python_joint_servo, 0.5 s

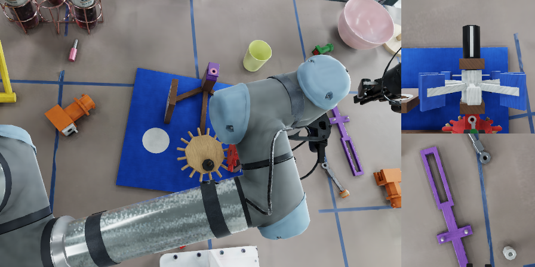R joints 55 -83 107 -78 125 -123, 495 -446 156, 7 6 -100, 16 98 7, 17. L joints -23 -150 -94 -71 -106 -334, 349 -71 199, 0 -1 -100, -98 18 0, 12. Camera 152 199 850, 32 -22 -92, -8 -98 20
right.servo_j([0.969, -1.453, 1.871, -1.365, 2.183, -2.142])
right.gripper.move(0.017)
left.servo_j([-0.395, -2.618, -1.634, -1.238, -1.845, -5.824])
left.gripper.move(0.012)

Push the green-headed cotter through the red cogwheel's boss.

right.servo_j([0.942, -1.439, 1.752, -1.367, 2.172, -2.485])
left.servo_j([-0.390, -2.618, -1.633, -1.240, -1.835, -5.825])
left.gripper.move(0.000)
